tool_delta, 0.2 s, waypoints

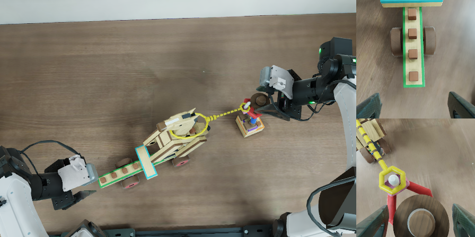R 212 683 306, -69 71 15, 21 0 98, 55. L -232 768 118, 53 82 22, 39 0 -92, 59. Camera 896, 0 94 35, 100 0 0

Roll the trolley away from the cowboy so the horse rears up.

R507496482497502504501 L500500500500500500501
